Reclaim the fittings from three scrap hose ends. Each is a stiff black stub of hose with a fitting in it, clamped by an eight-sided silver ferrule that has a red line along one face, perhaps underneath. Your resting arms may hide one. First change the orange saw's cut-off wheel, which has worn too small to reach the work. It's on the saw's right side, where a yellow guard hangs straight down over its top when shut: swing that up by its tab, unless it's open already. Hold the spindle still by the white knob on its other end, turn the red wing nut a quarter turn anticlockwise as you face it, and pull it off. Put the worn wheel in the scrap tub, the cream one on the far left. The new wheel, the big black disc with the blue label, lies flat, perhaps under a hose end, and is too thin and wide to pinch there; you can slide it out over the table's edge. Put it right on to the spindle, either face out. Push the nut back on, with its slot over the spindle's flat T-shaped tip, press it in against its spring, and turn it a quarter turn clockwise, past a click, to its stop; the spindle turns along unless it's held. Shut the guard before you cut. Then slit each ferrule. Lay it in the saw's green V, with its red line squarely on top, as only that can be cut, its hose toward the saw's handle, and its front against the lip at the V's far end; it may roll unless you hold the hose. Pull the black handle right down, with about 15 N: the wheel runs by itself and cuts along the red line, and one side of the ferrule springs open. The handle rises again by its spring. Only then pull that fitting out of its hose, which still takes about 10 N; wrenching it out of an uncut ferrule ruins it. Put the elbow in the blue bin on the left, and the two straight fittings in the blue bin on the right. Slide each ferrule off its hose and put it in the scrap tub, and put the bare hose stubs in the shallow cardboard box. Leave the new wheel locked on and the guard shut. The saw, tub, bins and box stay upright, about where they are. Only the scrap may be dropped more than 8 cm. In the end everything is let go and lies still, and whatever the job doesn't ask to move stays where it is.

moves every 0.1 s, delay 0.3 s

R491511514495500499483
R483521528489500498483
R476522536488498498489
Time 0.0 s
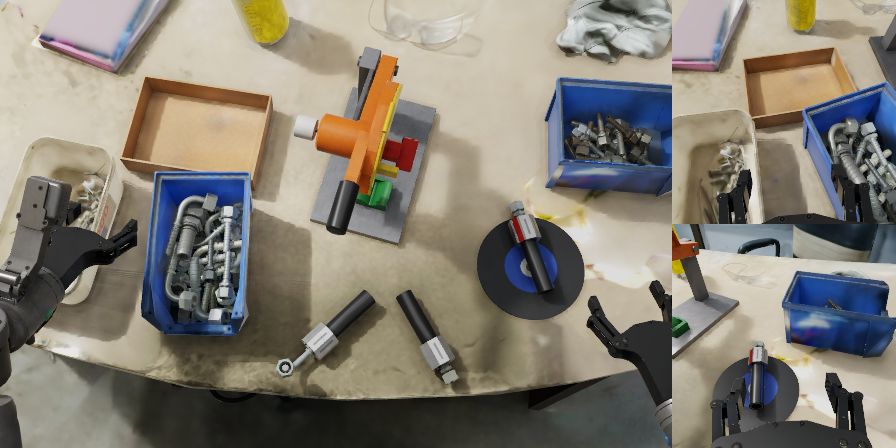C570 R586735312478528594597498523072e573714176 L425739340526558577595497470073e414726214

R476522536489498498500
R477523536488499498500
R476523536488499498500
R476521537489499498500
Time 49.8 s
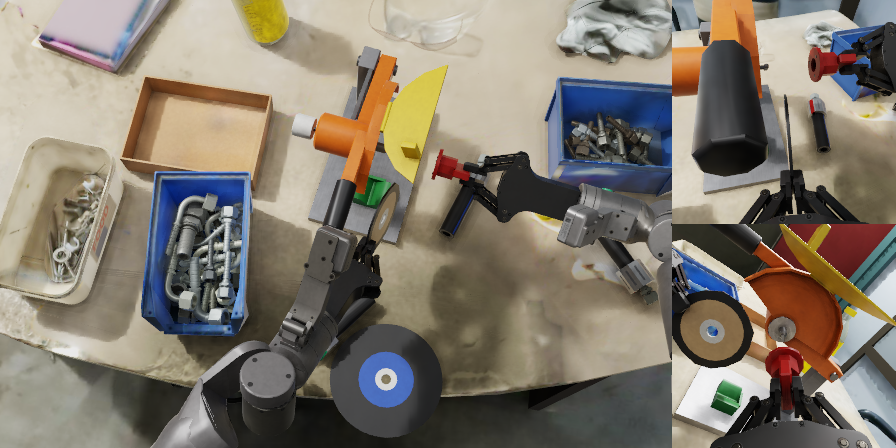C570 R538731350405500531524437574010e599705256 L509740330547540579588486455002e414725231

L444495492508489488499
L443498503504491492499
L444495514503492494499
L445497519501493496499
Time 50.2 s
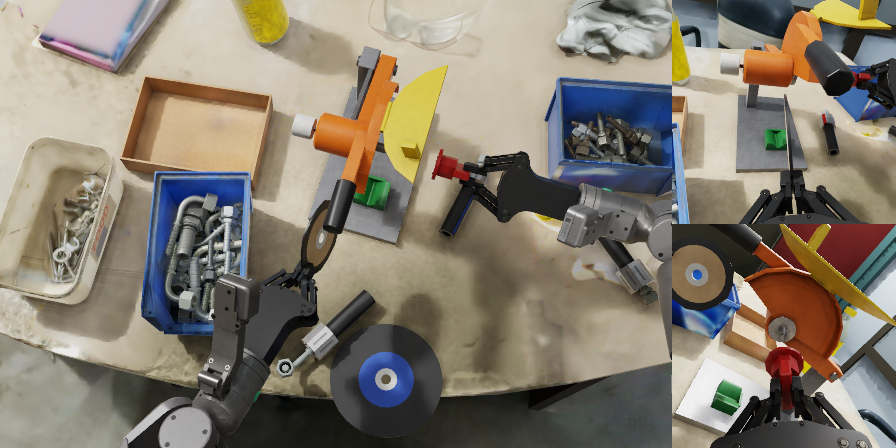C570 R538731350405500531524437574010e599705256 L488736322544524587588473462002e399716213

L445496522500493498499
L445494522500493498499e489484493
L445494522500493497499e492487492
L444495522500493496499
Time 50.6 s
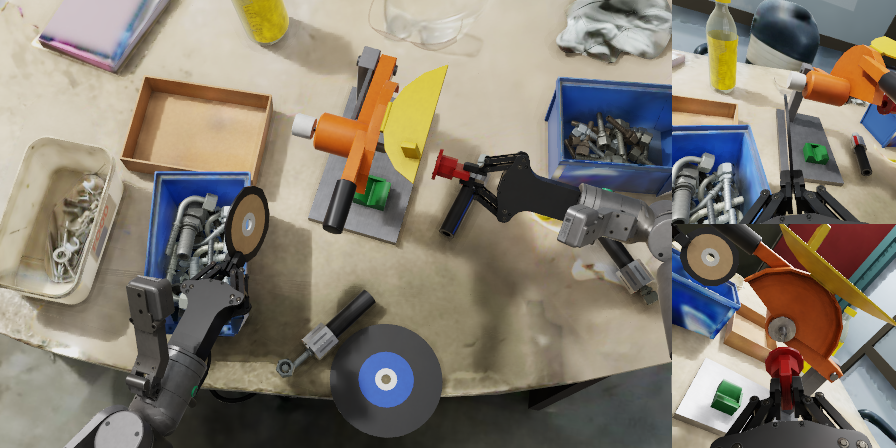C570 R538731350405500531524437574010e599705256 L467734327536517592589465471002e390706207

L444494522501493497499
L445494522501493497499
L445494522500493497499
L444494522500493497499
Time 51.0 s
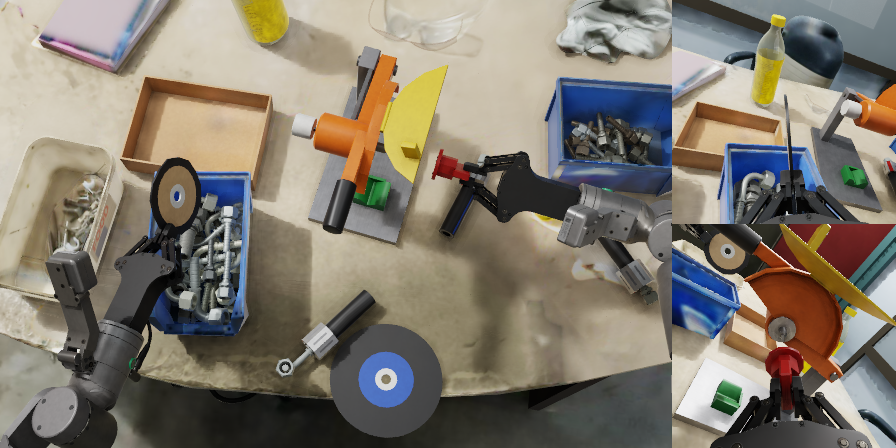C570 R538731350405500531524437574010e599705256 L445732335529515595589460479002e386700205

L445493522500493497499e501502500
L445494522500493497499e503506502
L451504516494495493499
L457517510488497491499
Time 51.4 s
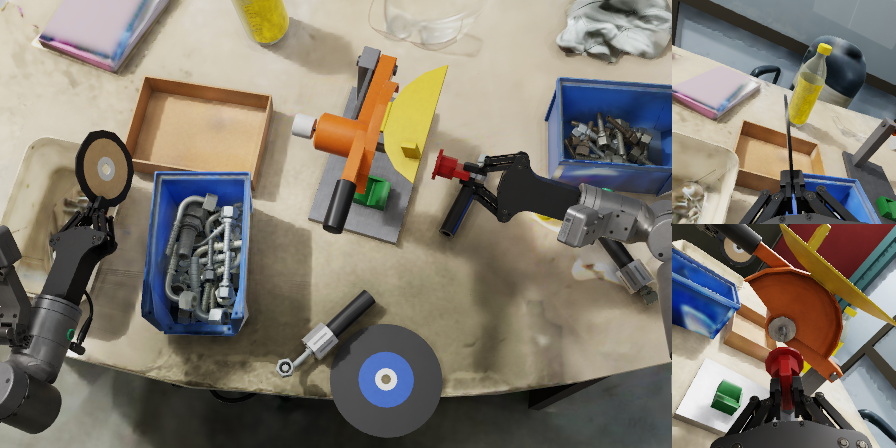C570 R538731350405500531524437574010e599705256 L423730344520514597589455488002e384697206

L472529501482500490499
L485536494478502489499
L491539491477504489499
L491539491477504489499
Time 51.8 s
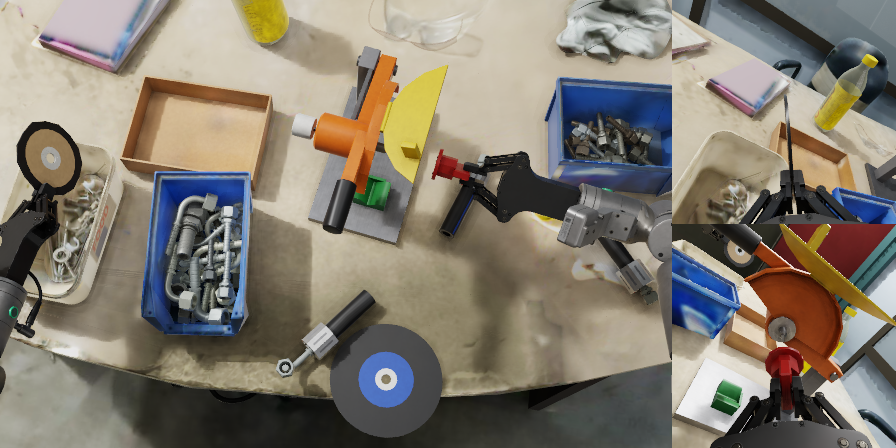C570 R538731350405500531524437574010e599705256 L406735348517525595583444499002e384697208

L493523496487502494524e500503510
L496504501497500499524e502505503
L500498501501500500519
L500498501
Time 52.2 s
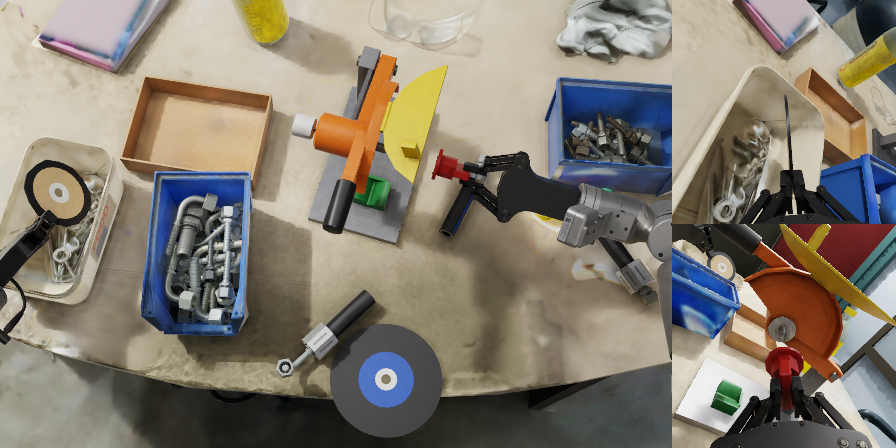C570 R538731350405500531524437574010e599705256 L402751344528549583573434515004e381694212

hold
hold
hold
hold
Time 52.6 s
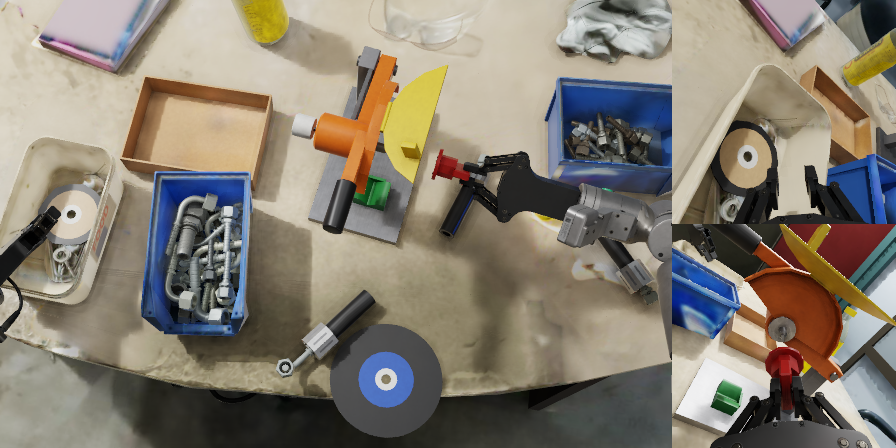C570 R538731350405500531524437574010e599705256 L402751344528550582573434515025e382695213

hold
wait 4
L511480492497502499511
L523460485494504499511
L530455477495505499508
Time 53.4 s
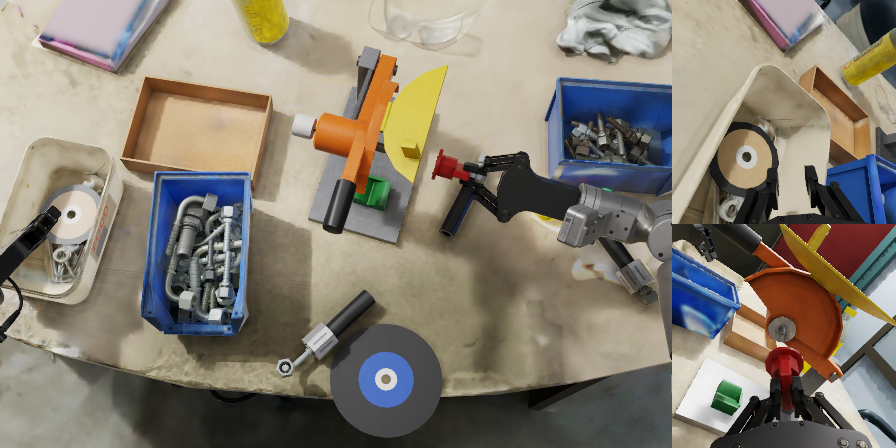C570 R538731350405500531524437574010e599705256 L402751344528550582573434515025e381694213

L532463470496505497500
L531488458498503492500
L528505452501502488500
L527519447500500486500e532521446
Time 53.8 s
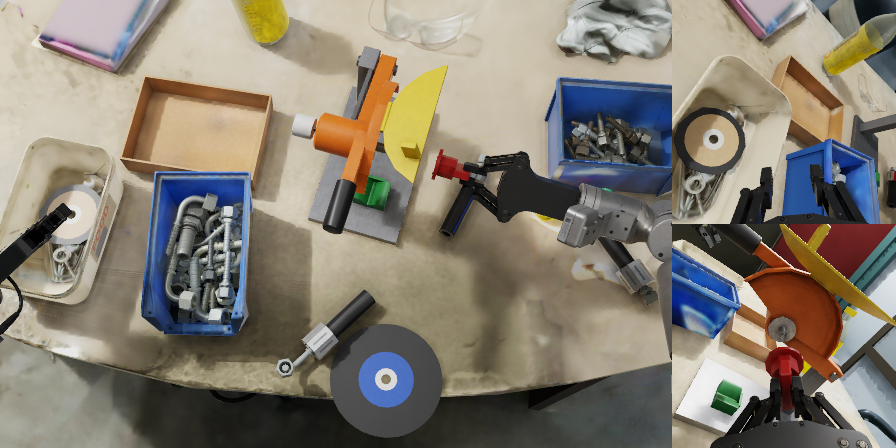C570 R538731350405500531524437574010e599705256 L411737338533554577572432516035e380690207

L526517448501500487500e534515448
L527516448502500486500
L526517448501500486500
L532521453500500487500
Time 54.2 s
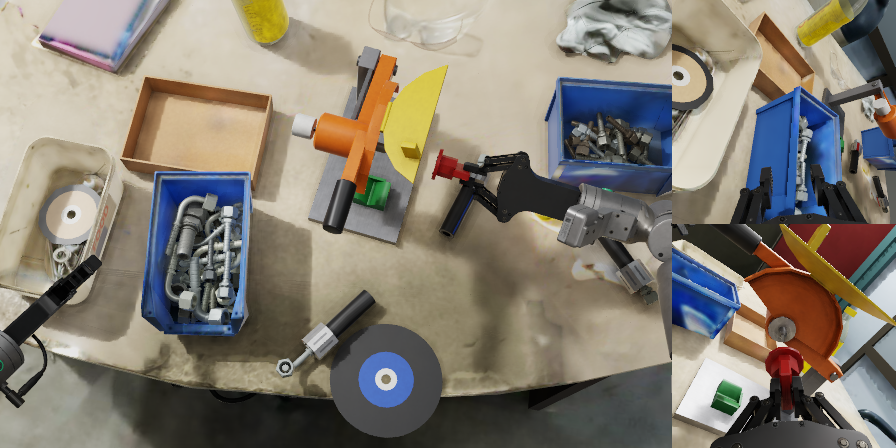C570 R538731350405500531524437574010e599705256 L423738320544546577561422513036e389694190

L539523458500501488500
L546524466500503489500
L549525472499503490500
L550525475499503490500e523514492
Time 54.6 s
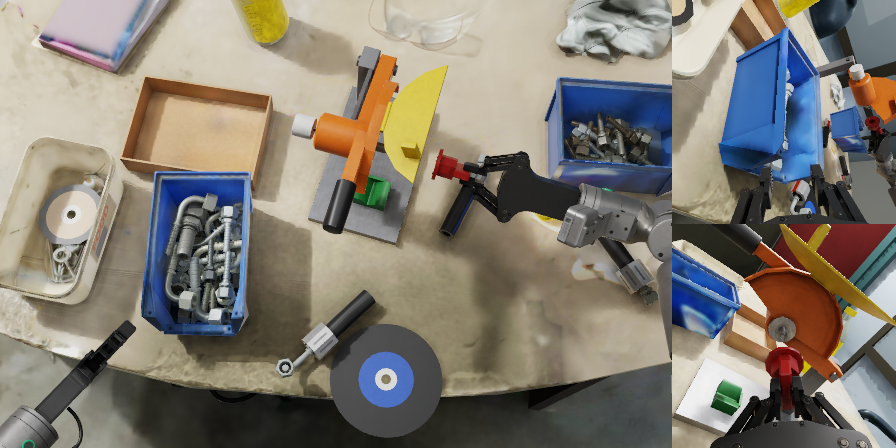C570 R538731350405500531524437574010e599705256 L436745301552535578546412509036e401695174

L551524476500503489500e524516494
L550524477501502489500
L551525477500502490500
L551525476500503490500
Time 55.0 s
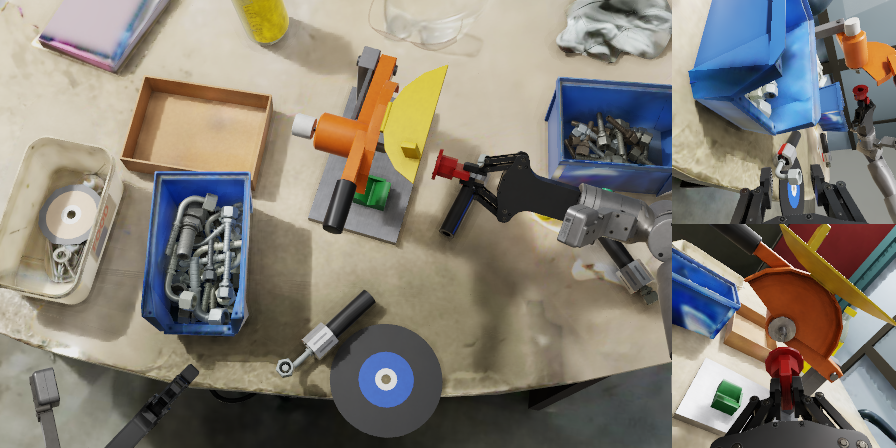C570 R538731350405500531524437574010e599705256 L455754290559526576534406506036e410698170

L551524477500503490500
L550525477500503490500
L551524477500503489500
L552524479500504488500
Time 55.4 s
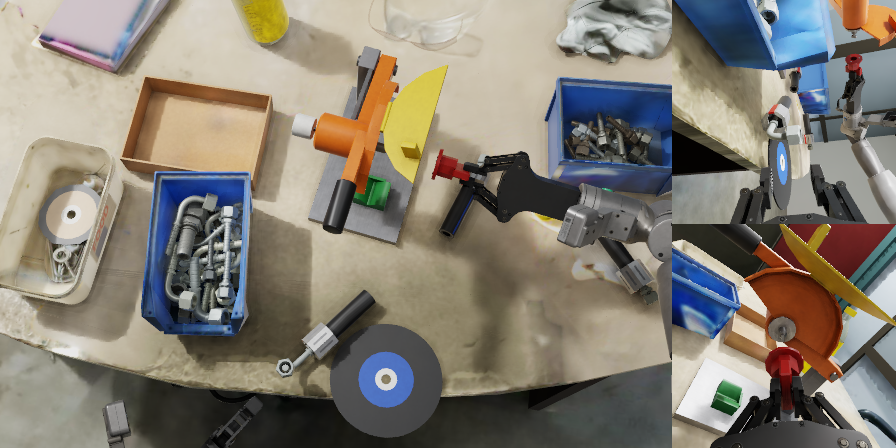C570 R538731350405500531524437574010e599705256 L476763282565516574521402503036e418705170

L554523481501505486500
L533514490501503491500
L511507497
hold
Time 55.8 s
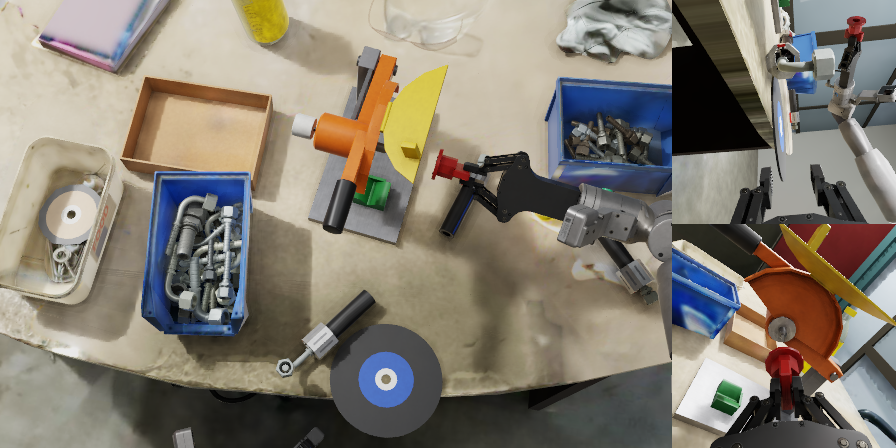C570 R538731350405500531524437574010e599705256 L496772273570503571504400500036e426712174

hold
hold
hold
L507501507
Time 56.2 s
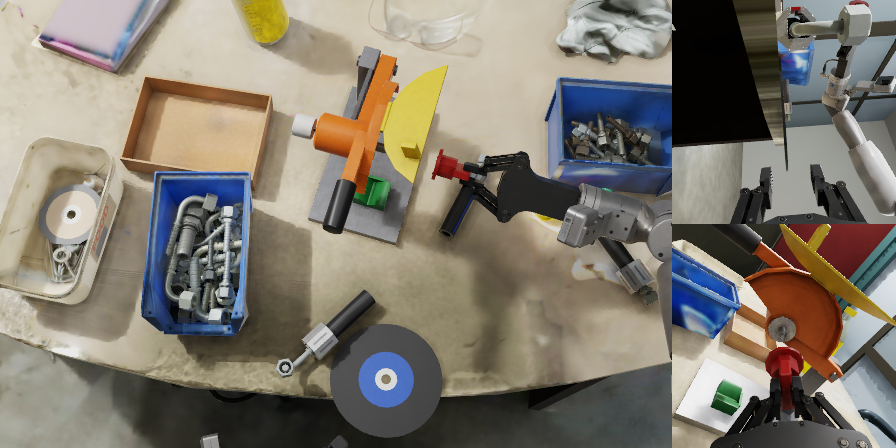C570 R538731350405500531524437574010e599705256 L502775272572499570499400500036e429716177

L513501512
L515499513
L512500509
L508500506
L507500505
L507501505
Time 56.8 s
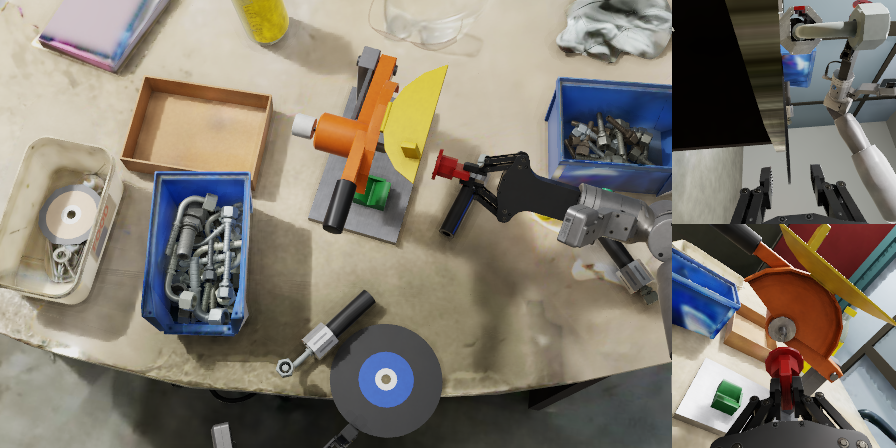C570 R538731350405500531524437574010e599705256 L506775276572499570499400500036e432718179

L507500505
L506500504
L506500504
L506501504
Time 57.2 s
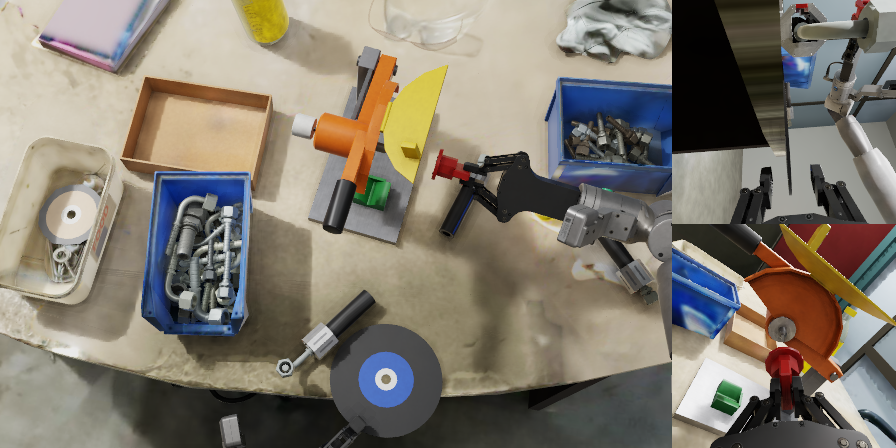C570 R538731350405500531524437574010e599705256 L508775279572499570499400499036e433720181

L504500502500501500465e496502504
L502500500500501500465e495501503
L501501499500500501476
L501501500500500500495
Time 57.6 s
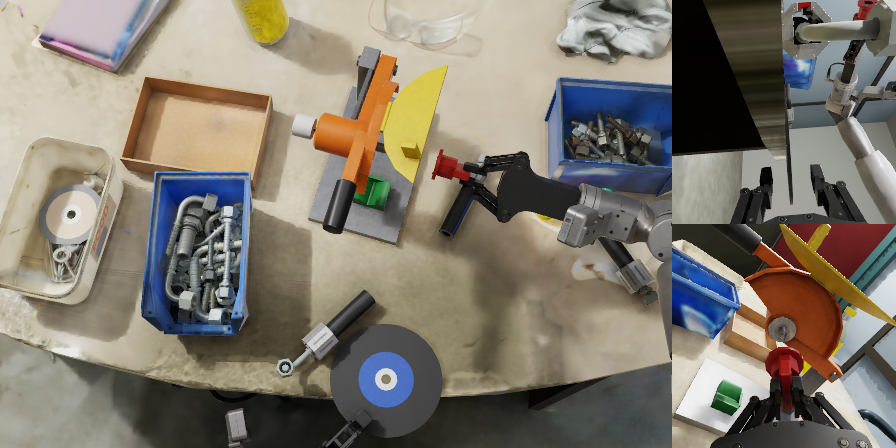C570 R538731350405500531524437574010e599705256 L510775280572499570499400499030e434721182

hold
hold
hold
hold
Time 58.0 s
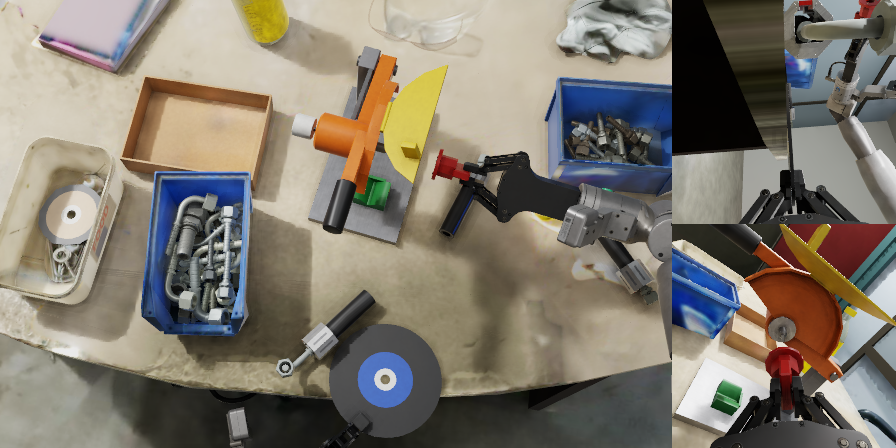C570 R538731350405500531524437574010e599705256 L510775280572499570500400499003e433721182

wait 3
L504488500500500501498
L507477501
L506463512503502511498
L502457524506505521498
L499455536512503524499
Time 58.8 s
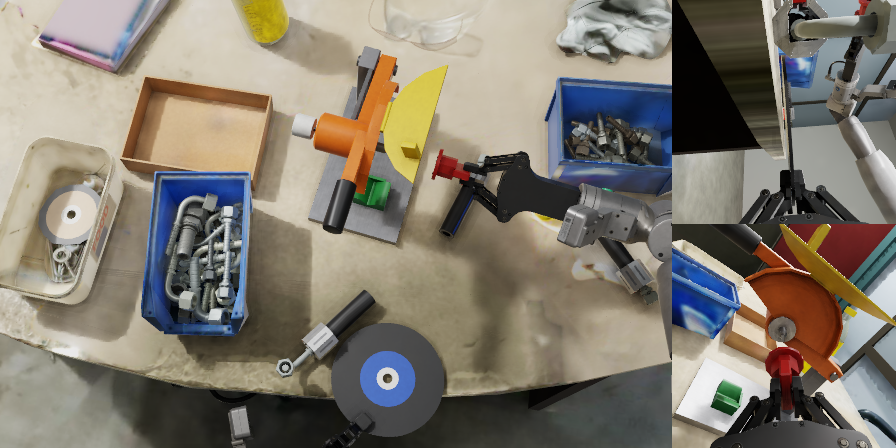C570 R538731350405500531524437574010e599705256 L511773281572500569500400500003e433720182

L499464540516500525499
L500470542517499525499
L502471541517499525499
L502472541517499525499
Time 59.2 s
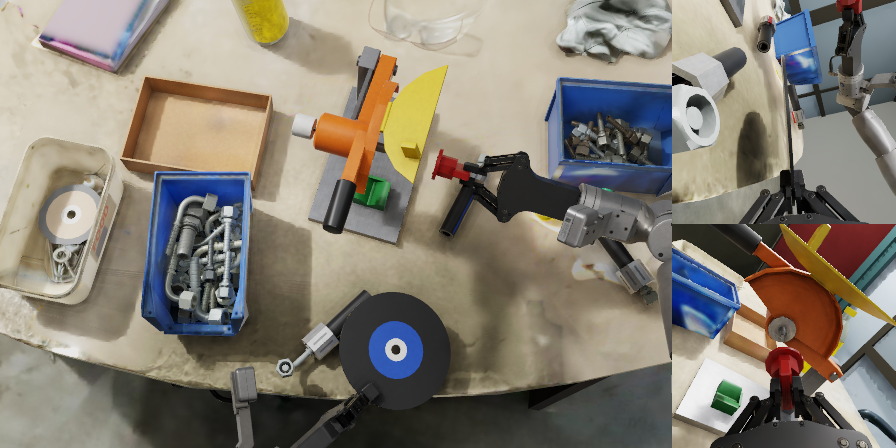C570 R538731350405500531524437574010e599705256 L512760290573516567530405490003e430719180

L503471541517499524499
L503471542517499525499
L503471541517500525499
L504471541518499524499
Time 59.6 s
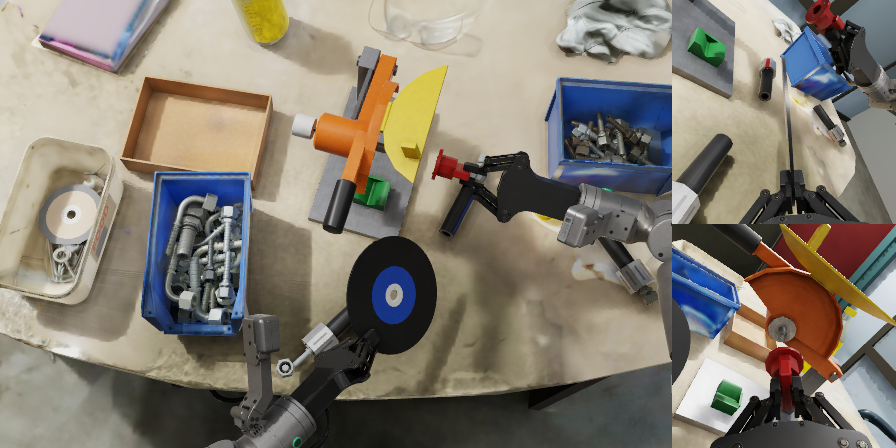C570 R538731350405500531524437574010e599705256 L512751307563527573563428472003e430724189

L504472541519498524499
L508481537521495519499
L510486535525493514499
L513497529523492510499
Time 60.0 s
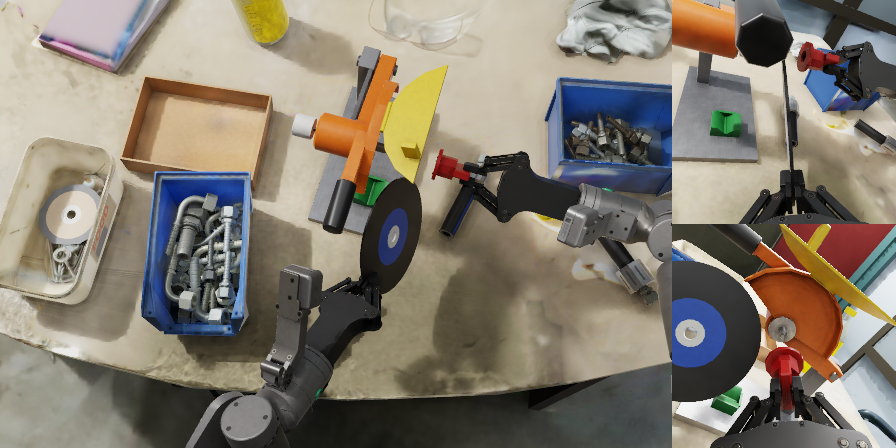C570 R538731350405500531524437574010e599705256 L512741323550531581585465460003e432730205

L513500528521491507499
L511503527512493503499
L508503527503494501499
L502499518500496500499e507500518
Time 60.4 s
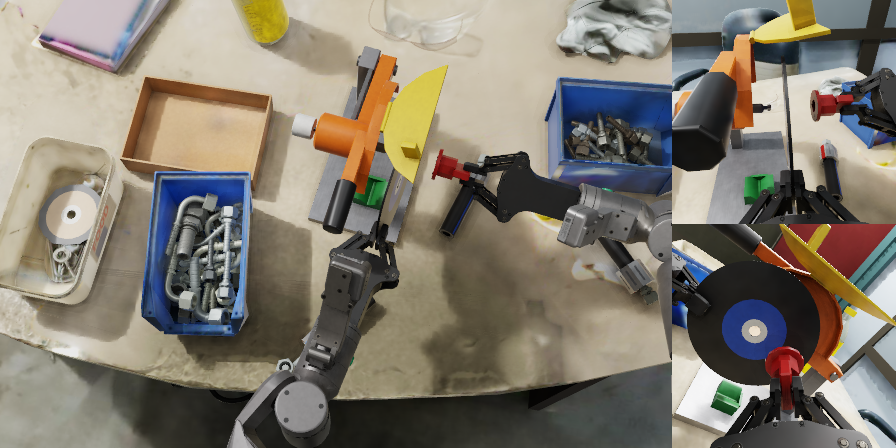C570 R538731350405500531524437574010e599705256 L515735337536510593593496465003e437732217

L499498507e498500511
L499499501
hold
hold
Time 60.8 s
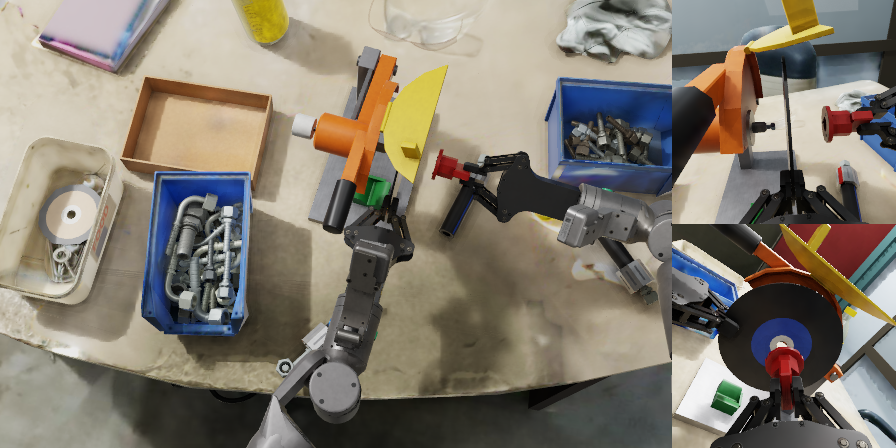C570 R538731350405500531524437574010e599705256 L517736345529505595596499471003e443733224

hold
L497498501
L494497502
L493496502
L494497502e489499507
L494498502e488499508
L494498502
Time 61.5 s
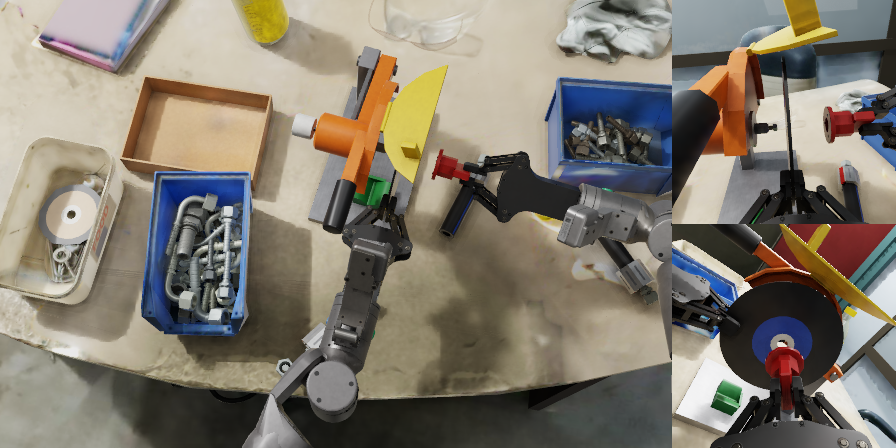C570 R538731350405500531524437574010e599705256 L516736346529506595596500471003e441733225

L493498502
L494499502
L493499503
L493499503
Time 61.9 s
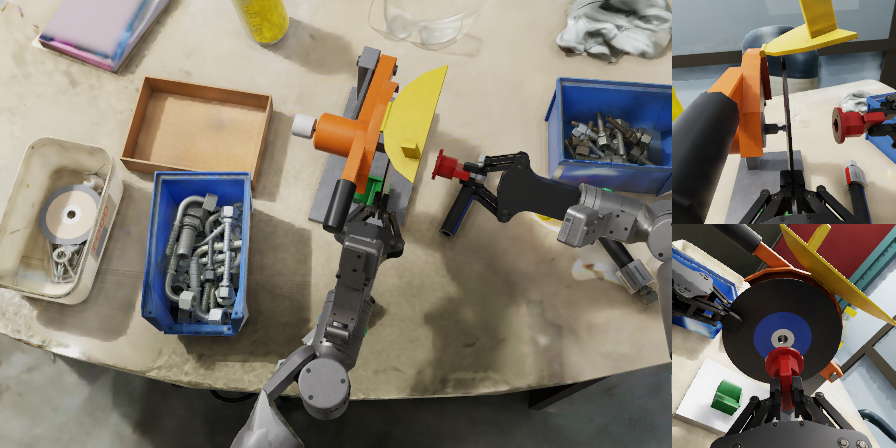C570 R538731350405500531524437574010e599705256 L514735346529506595596500471003e438733226

L492499503e490498505
L493499502e491498505
L494498502
L494499502
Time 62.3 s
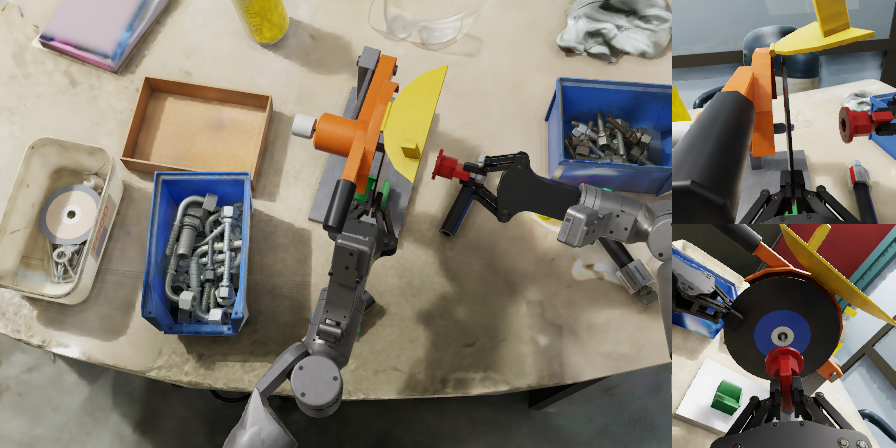C570 R538731350405500531524437574010e599705256 L512736347529506595596499471003e436732227

L493499503
L493499503
L496499501
L498499501
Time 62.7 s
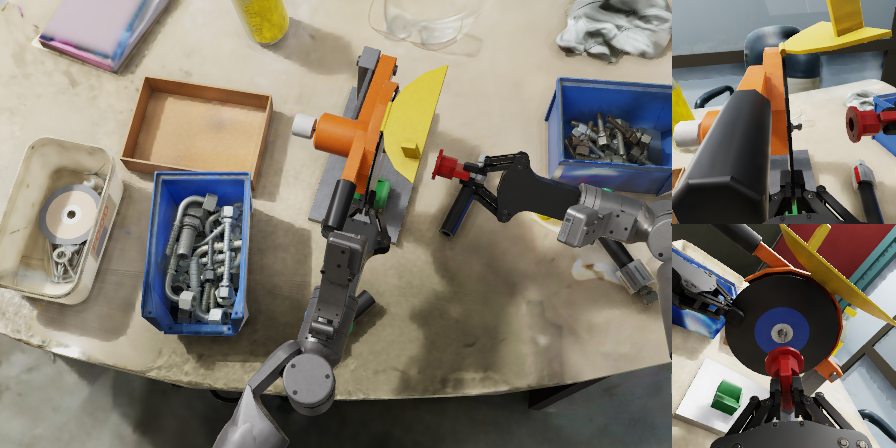C570 R538731350405500531524437574010e599705256 L510735348529506595596500470003e433732228

L498499501
L498499501
L498499501
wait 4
R497500501
R494500502
R492499503
R492499503
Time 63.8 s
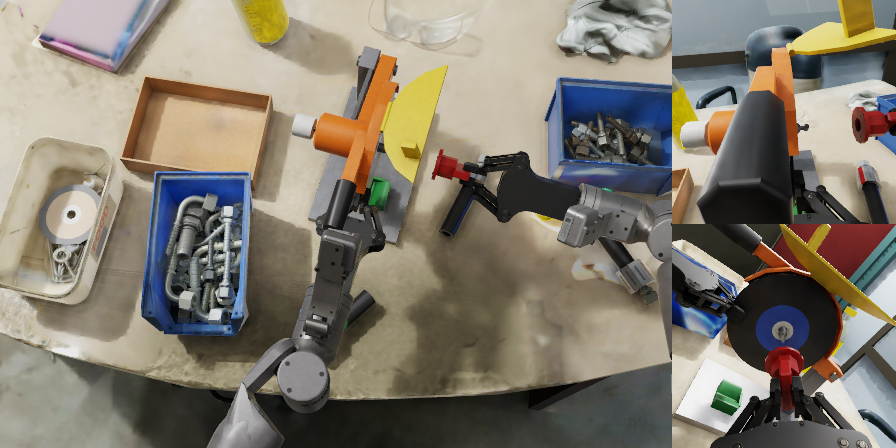C570 R538731350405500531524437574010e599705256 L509735348529506595596500471003e433732228

R492499503500499500491
R492499503
R493500503
R495501503
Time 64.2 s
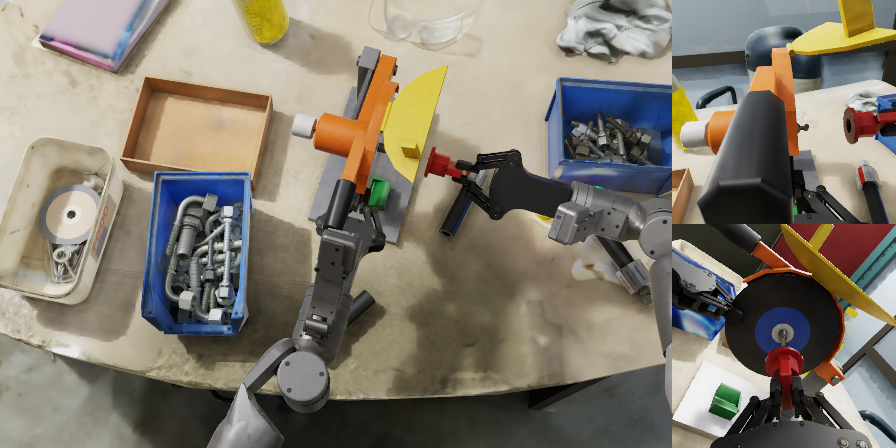C570 R535731351405500531524437574010e598706257 L509735348529506595596500471003e433732228

R494500502500499500491
R494500503
R493500503
R493500503
